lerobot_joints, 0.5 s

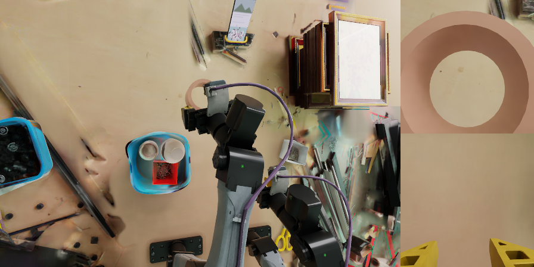R joints 7 69 57 -54 1 2, 271 -123 155, 40 2 -91, 7 -100 1, 38. L joints -12 118 115 -54 -15 -18, 515 81 206, 58 14 -80, 19 -98 -4, 87. Camera 442 216 723, -1 -23 -97, -2 -97 23
{"right_j1.pos": 7.0, "right_j2.pos": 68.9, "right_j3.pos": 56.9, "right_j4.pos": -54.3, "right_j5.pos": 1.3, "right_j6.pos": 2.2, "right_grip.pos": 41, "left_j1.pos": -12.5, "left_j2.pos": 117.6, "left_j3.pos": 114.7, "left_j4.pos": -53.6, "left_j5.pos": -15.5, "left_j6.pos": -18.3, "left_grip.pos": 93}

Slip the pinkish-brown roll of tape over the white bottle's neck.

{"right_j1.pos": 7.0, "right_j2.pos": 68.9, "right_j3.pos": 56.9, "right_j4.pos": -54.3, "right_j5.pos": 1.3, "right_j6.pos": 2.2, "right_grip.pos": 40, "left_j1.pos": -7.7, "left_j2.pos": 107.0, "left_j3.pos": 123.8, "left_j4.pos": -69.7, "left_j5.pos": -9.2, "left_j6.pos": -11.3, "left_grip.pos": 50}
